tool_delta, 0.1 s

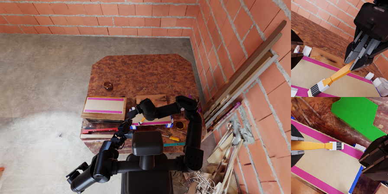R -5 1145 481, 8 100 2, -47 2 88, 17. L -135 1156 446, 36 32 88, 43 78 -46, 14. Camera 1328, -1 87 50, 100 1 0

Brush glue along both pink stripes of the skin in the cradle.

R468488503500499500483 L500500500500500500501
